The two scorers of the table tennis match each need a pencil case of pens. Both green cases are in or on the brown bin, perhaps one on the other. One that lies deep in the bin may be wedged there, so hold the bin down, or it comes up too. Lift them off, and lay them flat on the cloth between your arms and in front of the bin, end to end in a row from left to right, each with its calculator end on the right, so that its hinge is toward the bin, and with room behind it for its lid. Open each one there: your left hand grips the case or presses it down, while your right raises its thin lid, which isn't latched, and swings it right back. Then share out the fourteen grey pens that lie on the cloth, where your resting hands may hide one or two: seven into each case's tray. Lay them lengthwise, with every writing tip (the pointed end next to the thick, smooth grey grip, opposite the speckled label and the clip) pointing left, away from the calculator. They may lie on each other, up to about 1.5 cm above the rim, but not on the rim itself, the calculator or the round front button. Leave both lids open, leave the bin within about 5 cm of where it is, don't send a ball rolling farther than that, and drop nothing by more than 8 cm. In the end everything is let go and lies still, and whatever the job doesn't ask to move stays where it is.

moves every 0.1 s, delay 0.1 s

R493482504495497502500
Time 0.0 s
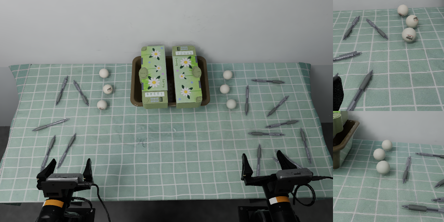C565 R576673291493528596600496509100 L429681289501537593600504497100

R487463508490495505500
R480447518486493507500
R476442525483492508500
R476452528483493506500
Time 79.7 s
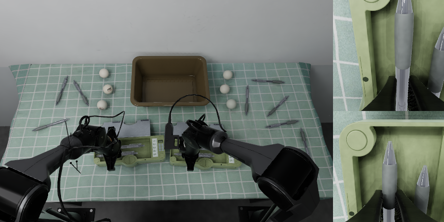C565 R522707300502600497506503600010 L461709297515599502495499600010

R500499499500500500509 L500499500500500500507
R502482500500501500505 L499487501500500500507
R503465500 L498475501
R515464500500503500500 L491470505500499501500
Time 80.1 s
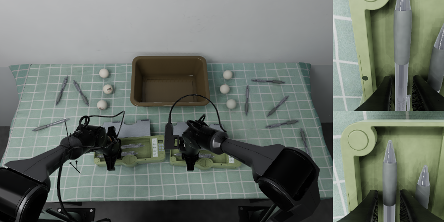C565 R522706300502600497506503600019 L461708297516599502496498600017

R527470498500505500500 L483471507
R538482498500507500500 L474479511500497502500
R544491496499508499500 L468484513500496501500
R545495495499508499500 L465490515500497501500
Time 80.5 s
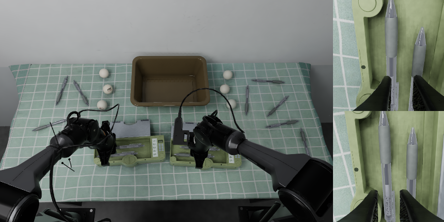C565 R530697300501600498512502599019 L457700300515599502493499600018

R544496495499508500500 L464492515500497501500
R544496495500508500500 L464494515500497502506
R543496495500508501500 L464496514499497502506
R543496496500507501500 L463498514499498502500
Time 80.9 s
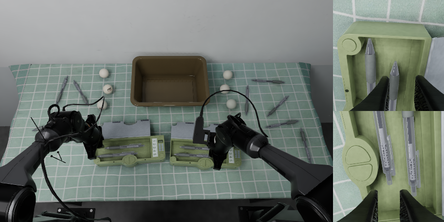C565 R545697298503600497522503597019 L446699305514599504489498599022

R542496497500507501500 L463498514499498502500
R541496496501508501500 L463498514499498502500
R540496496501508501500 L463497514499497501500
R540496496500508501500 L463497514499497501505
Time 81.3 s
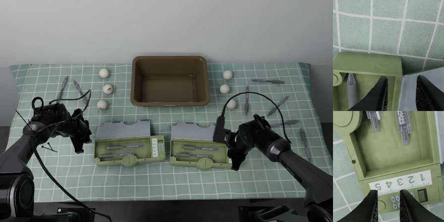C565 R560696297503600497531502595019 L434699310513599504485498599023

R540496496500508501500 L463497514499497502505
R541497495500507502500 L463497513499497502500
R541497495500507502500 L462498513499497502500
R540497495500507501500 L462498512498497501500
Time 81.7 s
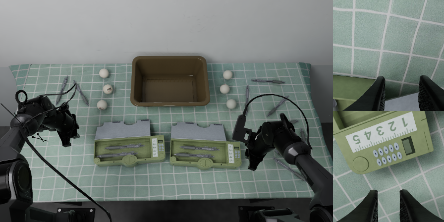C565 R575696297502600497540502592019 L423699315512599505481498598028

R540497495500508501500 L463497512498497501500
R540497495501508501500 L463497512499497501500
R540497495500508501500 L463497512499497502500
R540497496500507501500 L465497511499497502500
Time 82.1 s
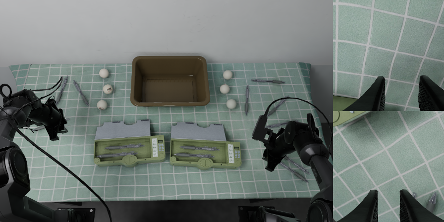C565 R589695296502600497549502587019 L412699320511599505477498597028

R540496498501507502500 L466497510498497501500
R539496499501507502500 L470497509
R536496499501507501500 L473497507499498501500
R531497499500506501500 L477497505
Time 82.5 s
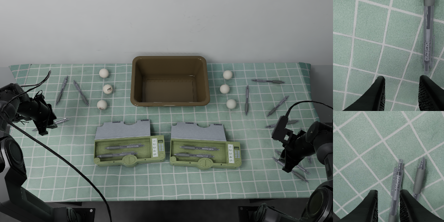C565 R603695294502600497556501583019 L402699324510599505474498597028

R527497499500505501500 L479497504
R523497499500504502500 L482497503498499501500
R519497499500504502500 L483497502
R515497499500503502500 L485497501499498501500
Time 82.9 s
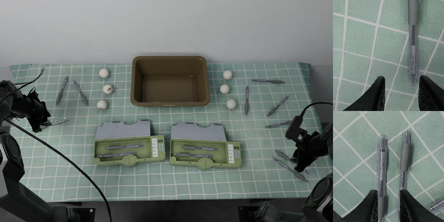C565 R613695294502600497561501579019 L396699326510599505473498596028

R512497500500503502500 L486496501
R511497500 L487496501
R509497500500502501500 L488496501
R505497500 L490497499
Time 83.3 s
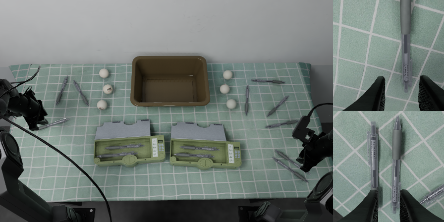C565 R617695294501600497563502577019 L393699328509599505472498596028

R505497500500502501500 L490497499
R507497500 L490497499498499501500
R509497500500502502500 L489496500
R509497499500502502500 L488496500
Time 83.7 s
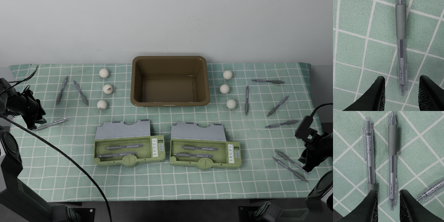C565 R619695294501600497564501576019 L392699328509599505472498596028

R506497499 L490496499
R502497500 L492497498
R500497501 L495497497
R500497501 L495496497
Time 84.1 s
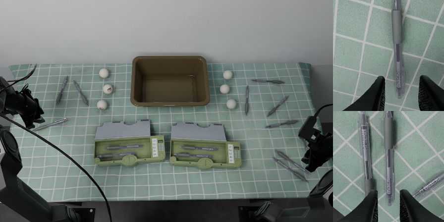C565 R621695294501600497565502576019 L390699329509600504471499596028

R500497501 L495496497
R500498501 L495496497
R499498500 L496497498
L497498499
L498498499
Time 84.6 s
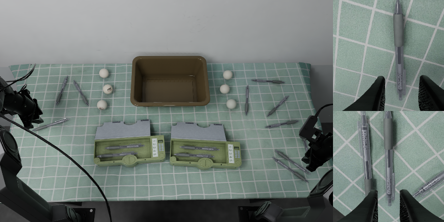C565 R621694294500600497566503575019 L389699328509600503471499596028

hold
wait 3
R499514500
R497528500500499499500
R496538501500498500500 L504512501501499500500
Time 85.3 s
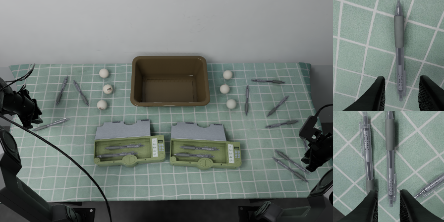C565 R621696293499600496566504575019 L389699328509600503471500596028

R497541503 L508526501501498500500
R498536504501498499500 L510536502
R498531504 L510540505501497500500
R499524503 L510538506
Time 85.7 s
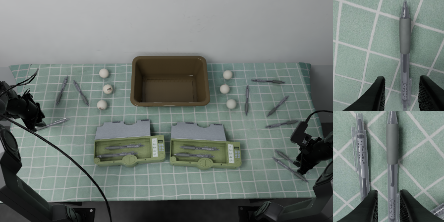C565 R620708294499600496565504576019 L390705327508600502470500595028

R499520502 L508535505
R499517501 L506528506
R499516501 L504523506
R498512501 L504515505
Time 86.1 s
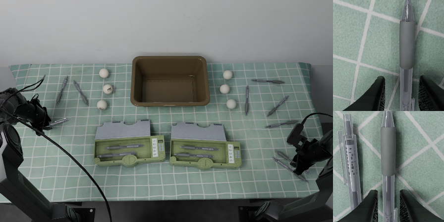C565 R621714295499600497565503576019 L391715328508600503469500595028

R497508500 L504509503
R497505499 L505506503
R497504499 L505505503
R497503499 L505505502
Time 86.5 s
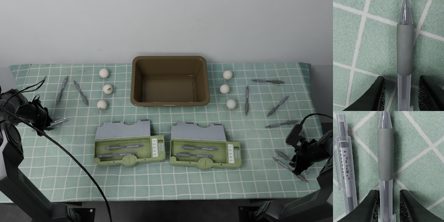C565 R621715295499600497564503576019 L391716328508600503469500595028

R497503499 L505505502
R497503499500498500488 L504504502500500500478
R497503499500499500488 L503503501500500500478
R496502497 L502502499499499500492
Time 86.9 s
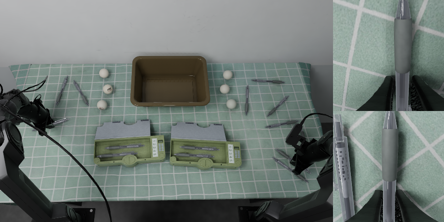C565 R621715295501600498564501577010 L392717329508600504469499595012

R496502497 L501502499
R496502496 L501502499
R496502496 L500502499
R496485497 L500484499
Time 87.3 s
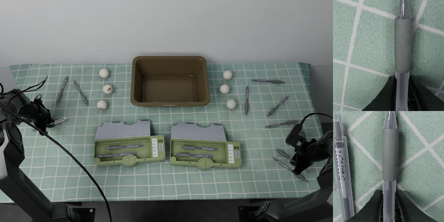C565 R621715296501600498564501577010 L392717330508600504468499595010

R498467498 L500466499
R499452499 L499451500
R504443503 L498441501
R506458504 L498456501
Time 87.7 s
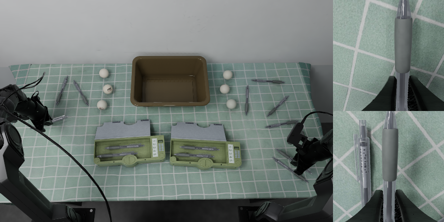C565 R618707294498600496563504577010 L392709330509600503467500594010

R507475503 L498474499
R507487502 L498487499
R508489503501501497500 L498490499
R509489503502501497500 L497490500
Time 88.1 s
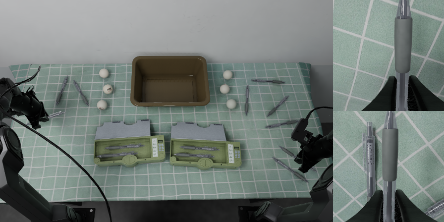C565 R618702294497600496563505578010 L393703330509600503467500594010

R509489504502501497500 L497490500
R507492503 L498492500
R505495501 L498495501
R503498500 L498497500
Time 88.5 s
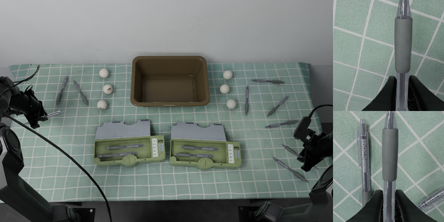C565 R620699295499600497563503577010 L392701330508600503468500595010

hold
hold
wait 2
R486500503500497500500 L512500497501502500500
R471500505500494500500 L524500493501503500500
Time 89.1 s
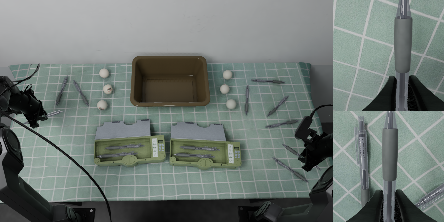C565 R620699295500600498564502577010 L392700330508600503468499595010

R459500507499492500500 L534501490500504500500
R455502506499491501500 L537503490500504500500
R455503506499491501500 L537503491501504500500
R455503505499491501500 L537503491501503500500
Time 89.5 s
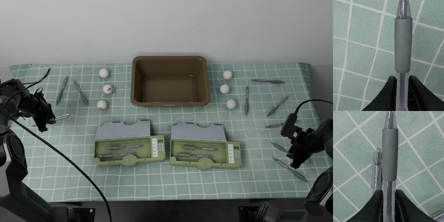C565 R608698298500600498556502583010 L402700325509600502473501596010

R455503505499492500500 L537502491501503500500
R455502505500492500500 L537502491501503500500
R455502505500492500500 L537502491502503500500
R456502505500492500500 L537503490502503500500
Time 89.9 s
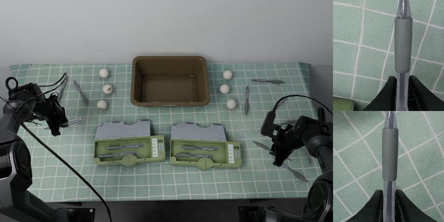C565 R593697300500600498547502588010 L414699322508600501478501598010

R456503505499492500500 L538503490501503500500
R457503504499491500500 L538503490501503499500
R457502505499491500500 L538502490501503499500
R457502506500491500500 L537503490501503499500
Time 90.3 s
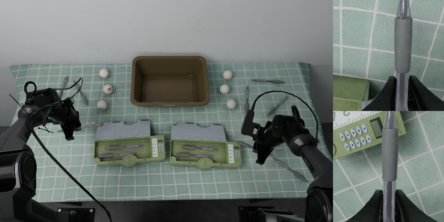C565 R579697302501600498538502592010 L426699318508600501483500599010

R457502507500492500500 L538503490501502499500
R457502507499492500500 L538503490501502499500
R457502507499492500500 L538502489501502499500
R457502507499491500500 L538502489501502499500
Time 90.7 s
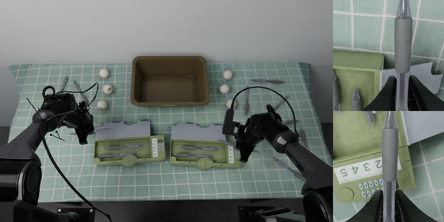C565 R564697305501600499529501596010 L438699315508600501488500599010

R457503507499491500500 L537503489500502499500
R457503506498491499500 L535503490500502500500
R458503506498492499500 L530503491501502500500
R461503505499492499500 L526503492501502500500
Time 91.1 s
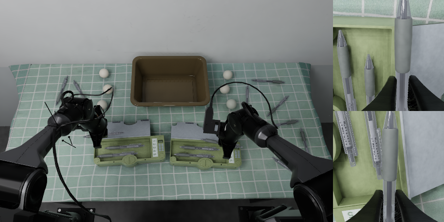C565 R549697307501600499519501598010 L450699312508600501492500600010

R466503504499493499500 L522504493
R471503503499494500500 L519504494500501500500
R476504502499495500500 L516505495
R479505502499496499500 L514506496501501500500
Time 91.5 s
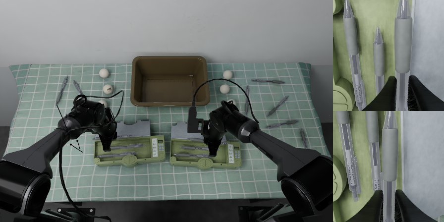C565 R538697309501600499511501599010 L457699309508600501494500600010

R483507501499497499500 L511507497
R485507500499497499500 L510508497
R488508499499497499500 L507510497
R490509500 L506511497499500500500
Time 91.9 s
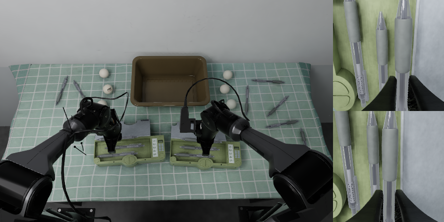C565 R533698310502600498509501600010 L461699309508600502495498600010

R494508500 L504511498
R495508500 L503512498
R495509500500498500500 L503513498
R495511500 L502514498
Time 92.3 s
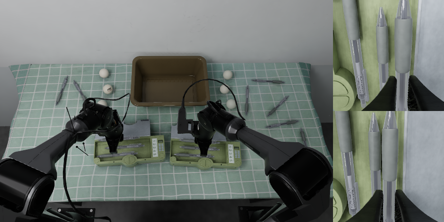C565 R532699310503600497508503600010 L462700309508600502496499600010

R495512501 L502514498
R496510500 L502512498
R497508499 L502509498
R498507499 L501508498
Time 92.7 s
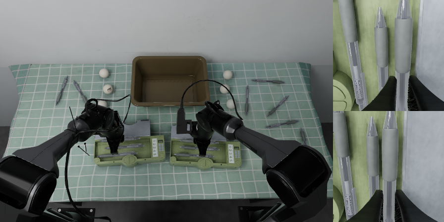C565 R531701310503600497507502600010 L462702309508600502496498600010

R498507498 L501507497
R498507498 L501507497
R499505498 L501507498
R500503498 L501506498
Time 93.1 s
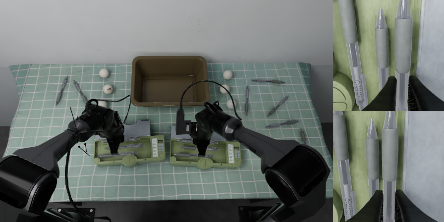C565 R531702310502600498507502600010 L462703308508600502496499600010

L501503499
hold
hold
hold
